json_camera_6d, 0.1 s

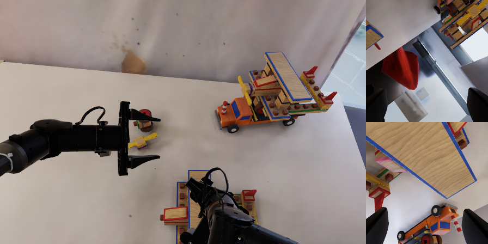R 78 178 566, 5 7 100, -78 -62 8, 71. L -69 39 578, 92 3 40, 3 -100 1, 81. Camera 733, 0 -61 -79
{"right": {"position": [0.078, 0.178, 0.566], "rotation": [-0.625, 0.781, -0.019, -0.779, -0.621, 0.085], "gripper": 0.071}, "left": {"position": [-0.069, 0.039, 0.578], "rotation": [-0.402, 0.003, 0.916, 0.026, -1.000, 0.015], "gripper": 0.081}}

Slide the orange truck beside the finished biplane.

{"right": {"position": [0.097, 0.169, 0.564], "rotation": [-0.788, 0.615, 0.026, -0.610, -0.787, 0.095], "gripper": 0.071}, "left": {"position": [-0.069, 0.039, 0.578], "rotation": [-0.403, 0.002, 0.915, 0.028, -1.000, 0.014], "gripper": 0.082}}
